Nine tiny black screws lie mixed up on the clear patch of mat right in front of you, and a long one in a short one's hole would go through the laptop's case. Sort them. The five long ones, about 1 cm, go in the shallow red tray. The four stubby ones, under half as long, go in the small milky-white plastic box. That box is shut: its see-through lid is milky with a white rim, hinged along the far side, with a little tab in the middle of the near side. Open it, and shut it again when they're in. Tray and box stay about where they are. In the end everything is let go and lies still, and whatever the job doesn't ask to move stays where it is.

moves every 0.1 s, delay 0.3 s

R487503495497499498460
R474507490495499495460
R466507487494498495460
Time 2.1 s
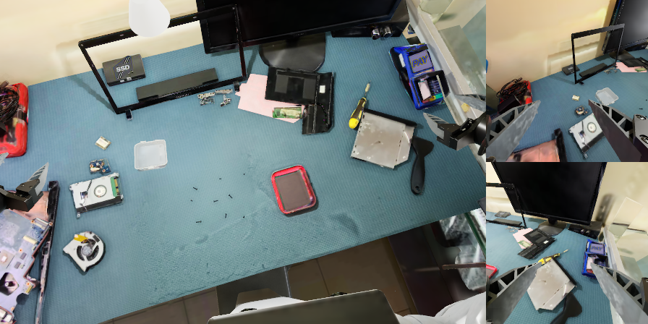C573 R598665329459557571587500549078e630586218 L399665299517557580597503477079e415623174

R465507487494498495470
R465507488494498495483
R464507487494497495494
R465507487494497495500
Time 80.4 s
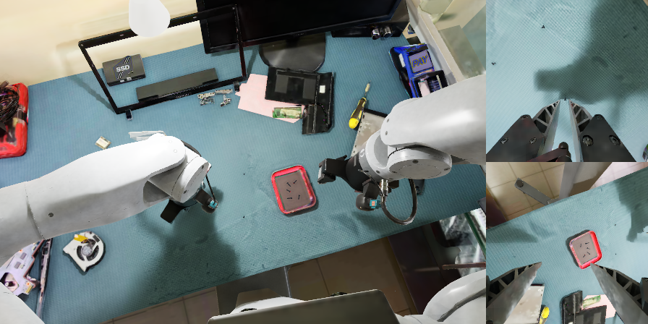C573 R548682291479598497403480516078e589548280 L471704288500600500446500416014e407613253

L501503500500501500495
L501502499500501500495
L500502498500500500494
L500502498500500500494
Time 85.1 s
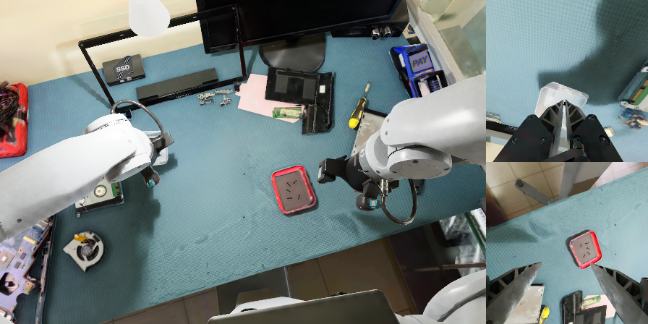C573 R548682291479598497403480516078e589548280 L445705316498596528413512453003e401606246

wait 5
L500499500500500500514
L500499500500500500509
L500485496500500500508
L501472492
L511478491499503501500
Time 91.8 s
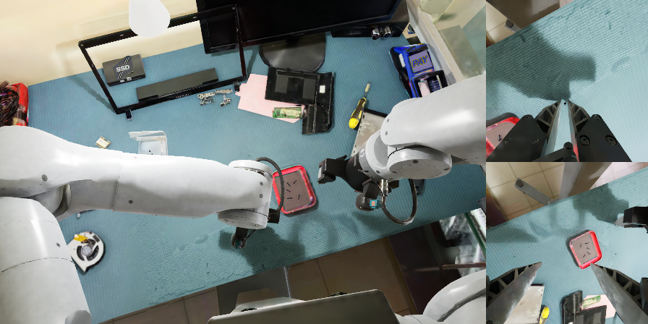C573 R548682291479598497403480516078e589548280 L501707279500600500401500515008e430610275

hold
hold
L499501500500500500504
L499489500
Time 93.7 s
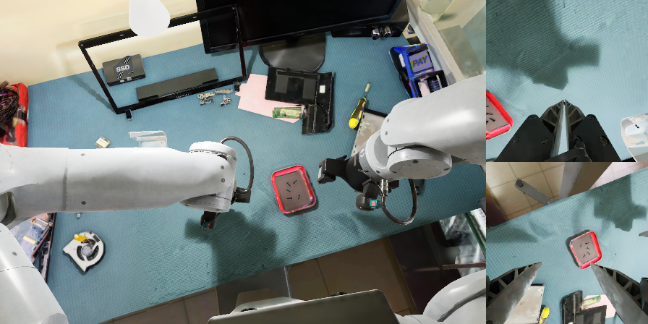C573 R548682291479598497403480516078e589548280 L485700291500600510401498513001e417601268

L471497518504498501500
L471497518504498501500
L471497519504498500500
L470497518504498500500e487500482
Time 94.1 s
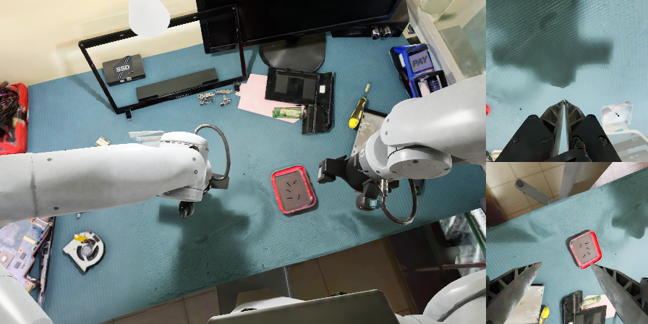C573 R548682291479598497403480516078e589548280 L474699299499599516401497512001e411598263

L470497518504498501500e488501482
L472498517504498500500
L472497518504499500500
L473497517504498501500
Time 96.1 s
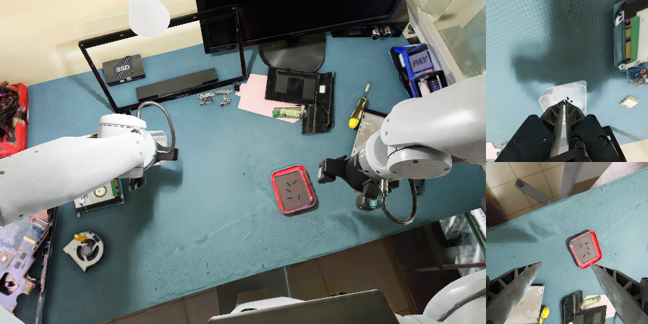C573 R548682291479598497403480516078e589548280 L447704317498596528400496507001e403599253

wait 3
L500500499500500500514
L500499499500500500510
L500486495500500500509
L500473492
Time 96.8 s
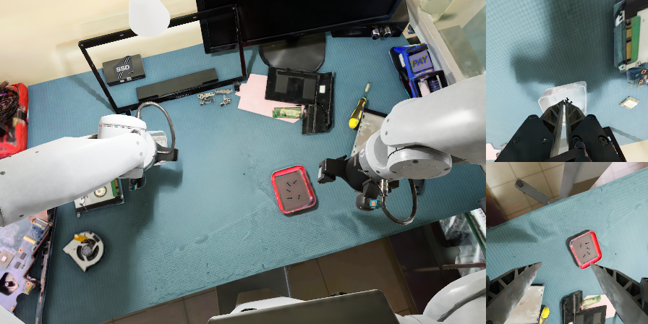C573 R548682291479598497403480516078e589548280 L447705317498596528400495507003e403599252

L515478495498501500500
L529491498496502500500
L537497498495504499500
L536499498495504500500
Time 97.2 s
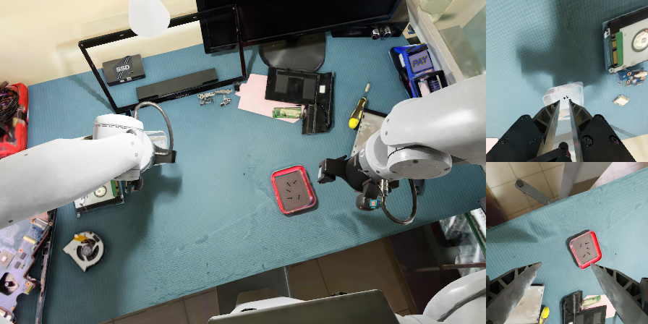C573 R548682291479598497403480516078e589548280 L448699314497596526400495507014e402597251

L534501497496504500500
L536502496496504499500e516511519
L535503495495503500500e518512518
L536503494494503500500
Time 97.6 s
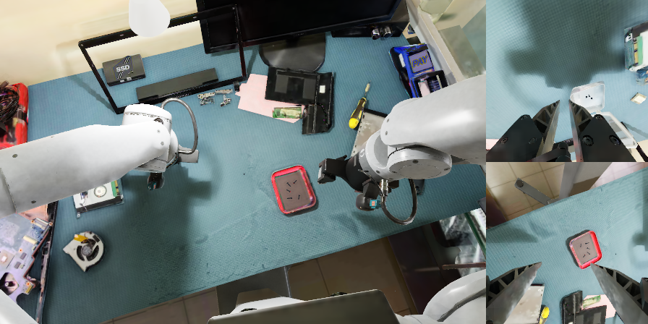C573 R548682291479598497403480516078e589548280 L461698312498598519401496512014e407597259

L536503495495503499500
L535502495495503499500
L535503494495503500500
L534502496495503500500
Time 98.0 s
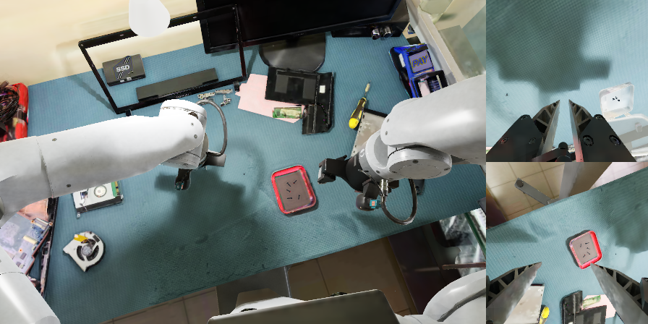C573 R548682291479598497403480516078e589548280 L475700309499599511401497516014e415601267

L521501497497502499500
L517501499
L519502497499501500500
L521501496498502500500
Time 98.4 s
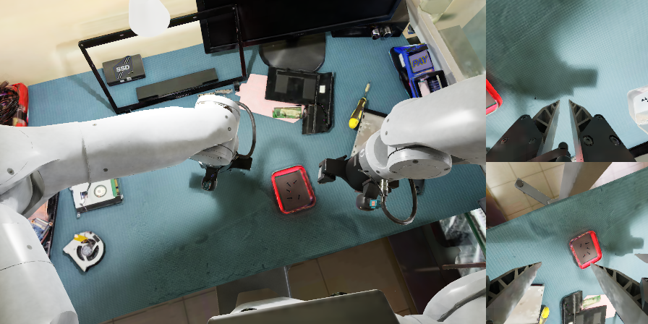C573 R548682291479598497403480516078e589548280 L487701307499600504402499520014e424603274

L516500498
L513500499499500499500e507508502
L511500499e506507501
L509501498
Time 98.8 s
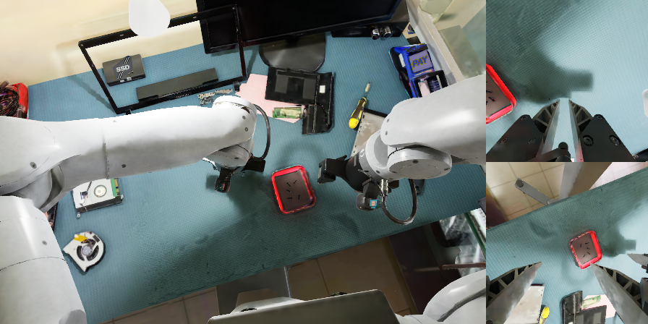C573 R548682291479598497403480516078e589548280 L494702305499600502402499521014e429605276

L507500499499501500500
L507500499
L507500500
L507500499
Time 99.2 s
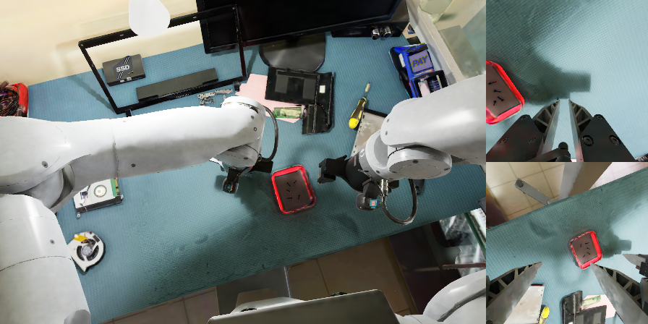C573 R548682291479598497403480516078e589548280 L498702305500600501402500522014e431607277

L505499499
L503499500
L502499500
hold
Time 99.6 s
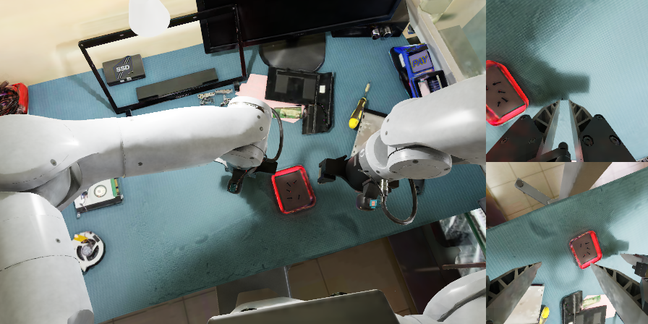C573 R548682291479598497403480516078e589548280 L500702304500600501403500522014e433607278

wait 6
L501504500
L501508500
L500509501
L499508500
L499506500
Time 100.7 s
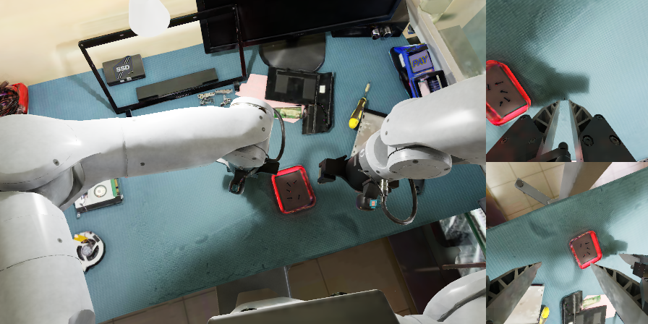C573 R548682291479598497403480516078e589548280 L501703304500600501403500522014e434608278

L498505500
L498506500
L499507500
L499505500
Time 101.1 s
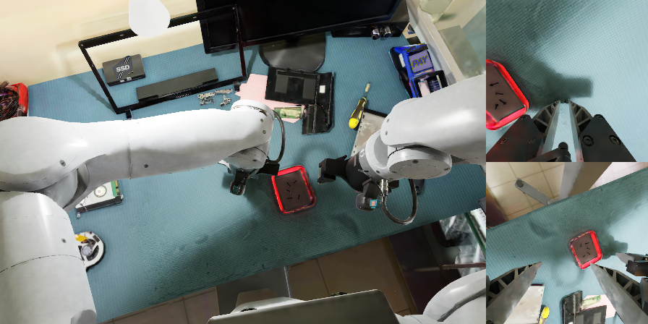C573 R548682291479598497403480516078e589548280 L501705304500600501402500522014e435609278

L499502500
L498501501
L498501501
L498501500
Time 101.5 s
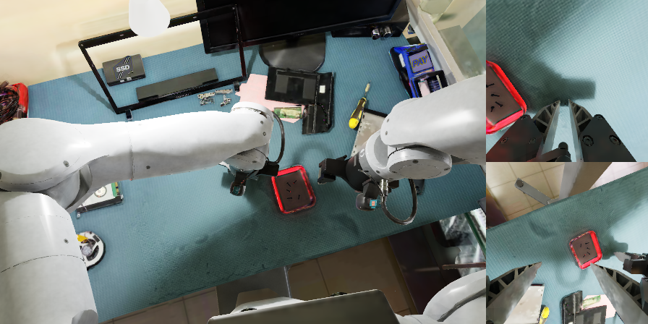C573 R548682291479598497403480516078e589548280 L501707304500600501402500522014e435610278

L498501500
L499501501
L499501501
L498501500
L498501500499500500495
L498501500499500500495
L498501501500500501493
L498501501500500501494
L498501500500500500495
L498501500
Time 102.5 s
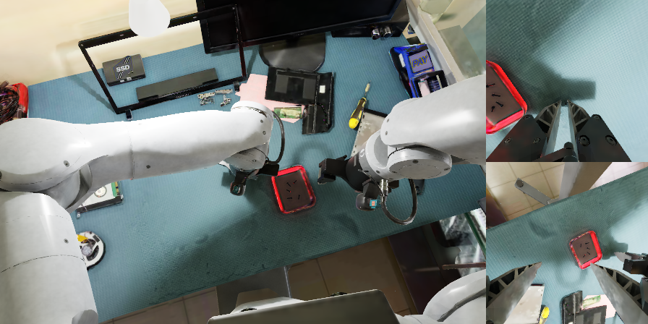C573 R548682291479598497403480516078e589548280 L501707304500600500402500522008e435610278

L498501500
L498501500
L498489500500500500504
L498477500
L499481504
L499493504
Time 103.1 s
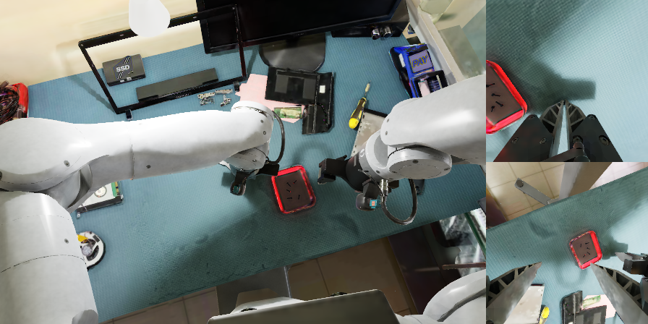C573 R548682291479598497403480516078e589548280 L501707304500600500403500522002e435610278

L498499501
L498499501
L499499501
hold
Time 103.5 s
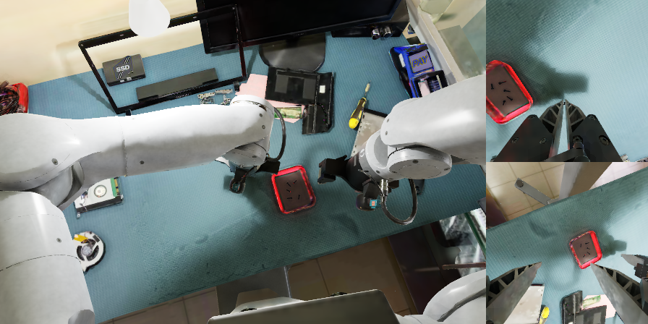C573 R548682291479598497403480516078e589548280 L501702304501600500403501522002e433607278

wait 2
L485498504503497501500
L472497506506495501500
L464497507507494501500
L464497505506494500500
L464497506506494500500
L465497506507494500500
L465497505507494500500
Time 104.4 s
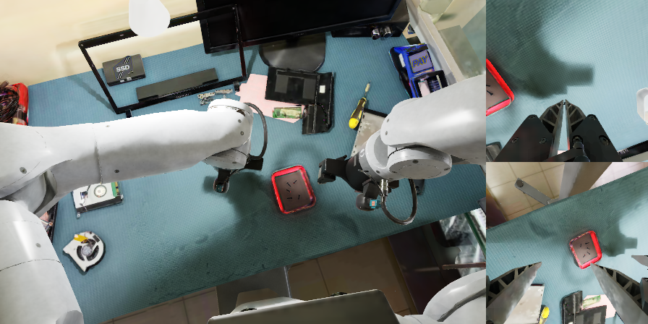C573 R548682291479598497403480516078e589548280 L490700307500600508401498516002e425605273

L465497505506493500500
L465497506506493500500e477501475
L465497506507494500500e478501473
L466498503506494499500
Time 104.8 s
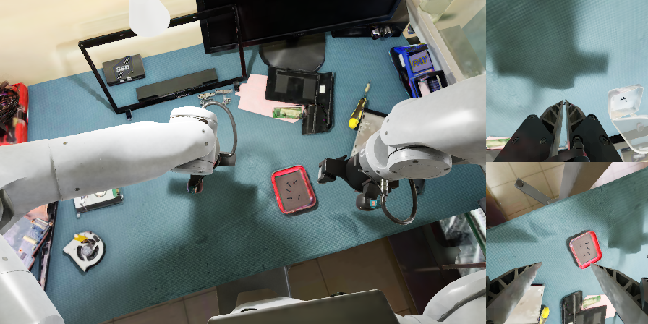C573 R548682291479598497403480516078e589548280 L476699310499598518400498507002e414603265

L466498504506494498500
L465498504506494499500
L467498504506494499500
L479499502504496499500
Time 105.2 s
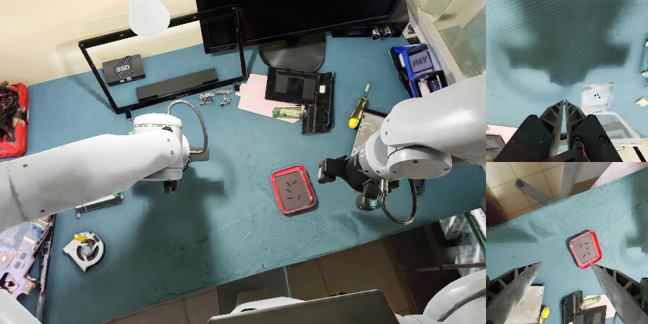C573 R548682291479598497403480516078e589548280 L463697313498596528400498499002e406602256

L486508502
L492514503
L491515502
L494512502
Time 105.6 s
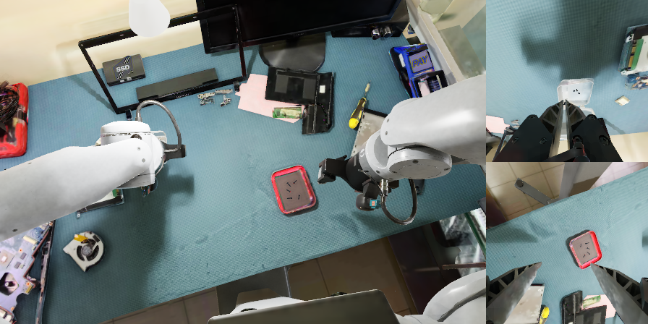C573 R548682291479598497403480516078e589548280 L452696316498594535400500492002e401601248

L495511501
L497509500
L498508500
L498507501
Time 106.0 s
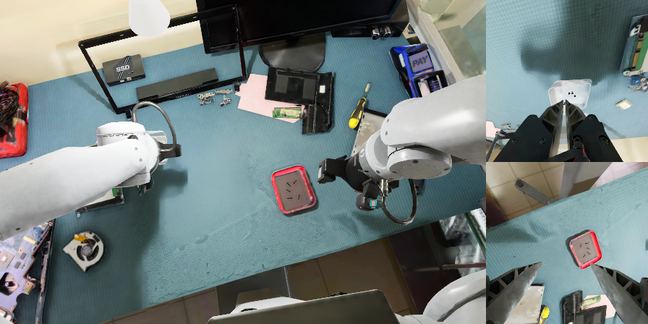C573 R548682291479598497403480516078e589548280 L449701317498594535400501492002e401602248

L498507501
L498506500
L498506500
L499505500
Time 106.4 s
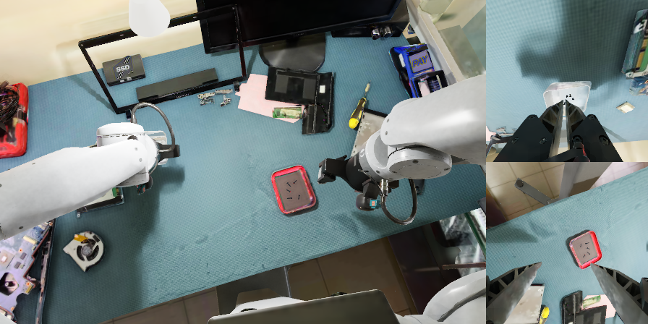C573 R548682291479598497403480516078e589548280 L448703318498594535400500492002e401603248

L500503499
L500502499
hold
hold
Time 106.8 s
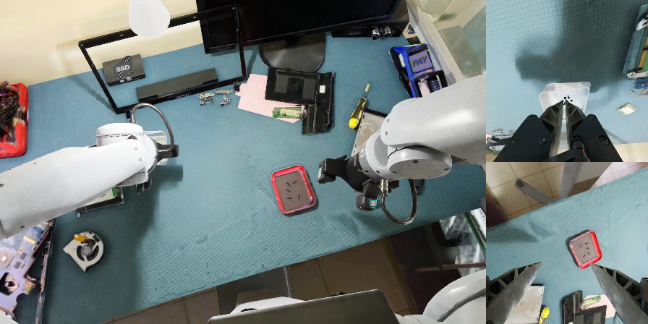C573 R548682291479598497403480516078e589548280 L447705318498594535400500492002e402603249

hold
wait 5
L501499500500500500514
L500498500500500500509
L501485495500500500508
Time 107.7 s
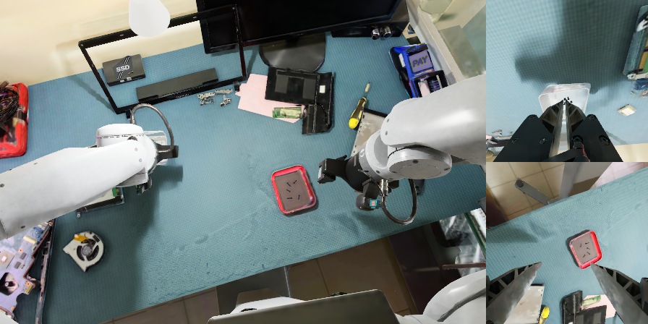C573 R548682291479598497403480516078e589548280 L447705318498594535400500492002e402603249

L501472490
L499465497
L497464504
L496463507
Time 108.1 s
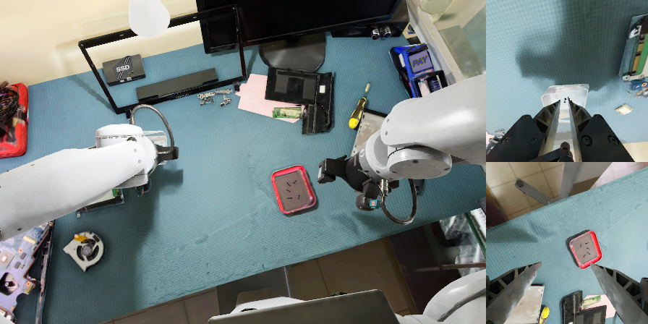C573 R548682291479598497403480516078e589548280 L448702316497594534400500492013e401602247

L496463507
L496470513
L497477519
L497488524
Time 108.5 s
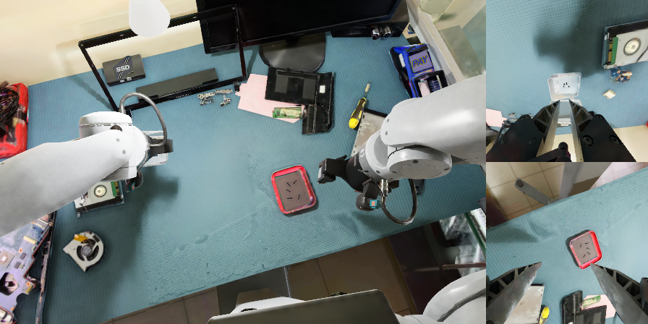C573 R548682291479598497403480516078e589548280 L447689316498594533400500492014e398597244

L497496527
L499509516e505510509
L500518504e503514504
L502518488
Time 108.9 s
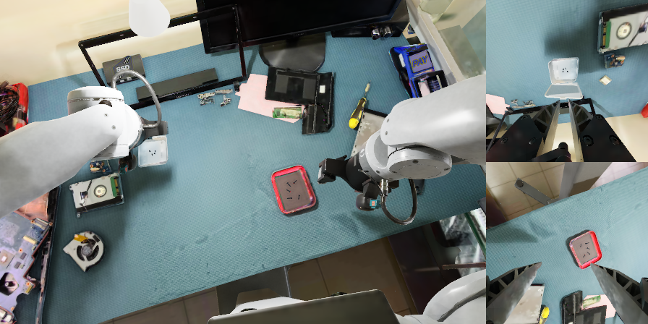C573 R548682291479598497403480516078e589548280 L446682323498594534400500492014e399595245

L502510482
L502511476
L502515473
L502521475
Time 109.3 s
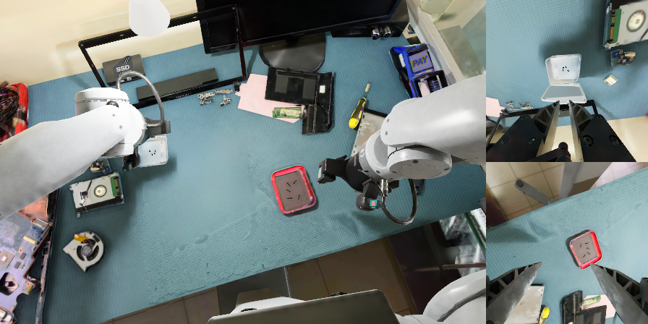C573 R548682291479598497403480516078e589548280 L446687324498594535400500492014e400598246

L501524480
L500516488
L500513493
L499514497
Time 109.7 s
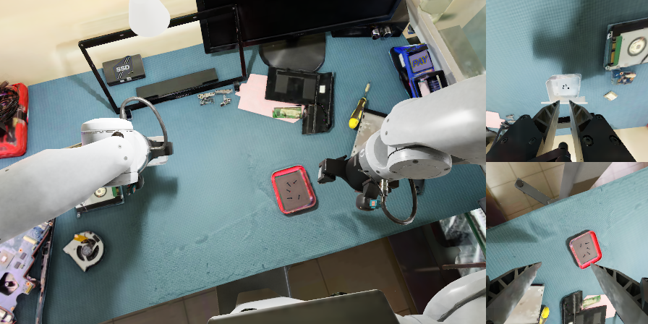C573 R548682291479598497403480516078e589548280 L447694315497594535400500492014e398600242

L500514496
L500509498
L500492499
L500476500
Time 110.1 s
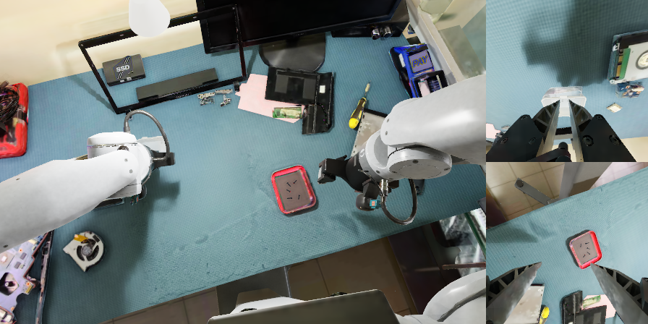C573 R548682291479598497403480516078e589548280 L447700312498594535400500492014e398602242

L500479503
L499491504e499502495
L499498500e499504497
hold
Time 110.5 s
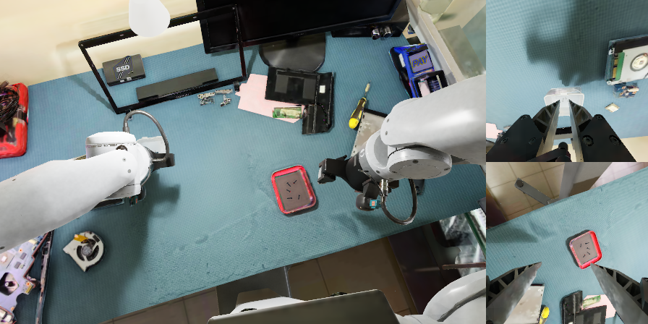C573 R548682291479598497403480516078e589548280 L447697311498594534400500492014e398602241

hold
hold
hold
hold
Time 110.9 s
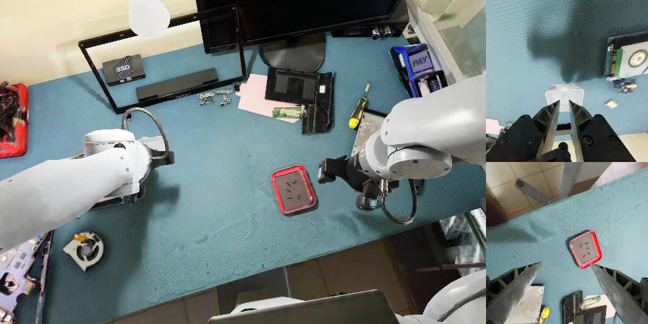C573 R548682291479598497403480516078e589548280 L447696312498594534400500492014e397602240

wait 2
L500488495500500500540
L501477490500500500540
L501470491501500500540
L501470490501500500532
L501470490501500500519
L502470490500500500507
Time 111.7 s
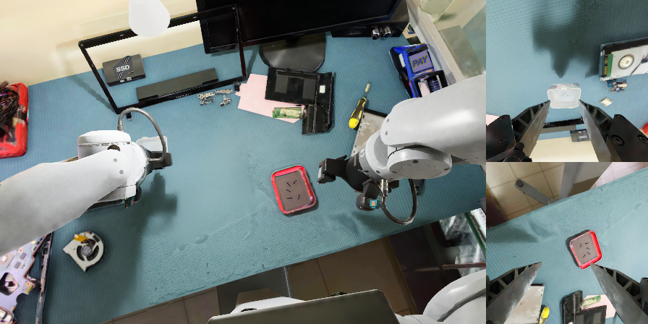C573 R548682291479598497403480516078e589548280 L447690308497594534400500492053e396600237

L501482496
L500493501
hold
hold
